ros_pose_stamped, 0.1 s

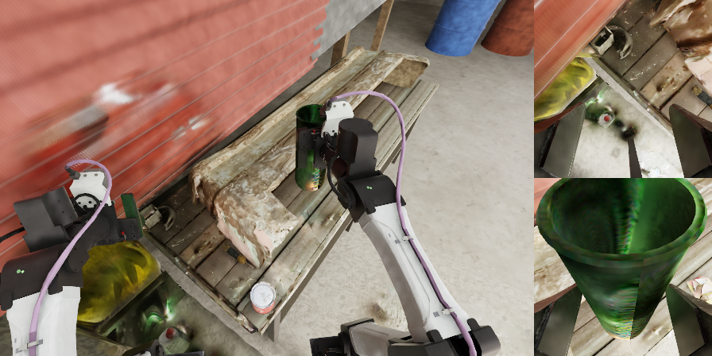R 405 -194 383, 97 13 -21, 14 -99 1, 86. L 275 291 309, 84 0 -55, 0 -100 -1, 87. Camera -72 -33 823, 65 -5 -76, -9 -100 -2
right_pose: {position: {x: 0.4053, y: -0.1944, z: 0.3829}, orientation: {x: -0.777, y: -0.056, z: -0.625, w: 0.041}}
right_gripper: {position: 0.0859}
left_pose: {position: {x: 0.2755, y: 0.2912, z: 0.3086}, orientation: {x: -0.880, y: 0.004, z: -0.475, w: 0.004}}
left_gripper: {position: 0.0870}

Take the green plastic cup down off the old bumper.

right_pose: {position: {x: 0.4063, y: -0.2326, z: 0.3449}, orientation: {x: -0.760, y: -0.025, z: -0.649, w: 0.020}}
right_gripper: {position: 0.0756}
left_pose: {position: {x: 0.2755, y: 0.2912, z: 0.3087}, orientation: {x: -0.880, y: 0.004, z: -0.475, w: 0.004}}
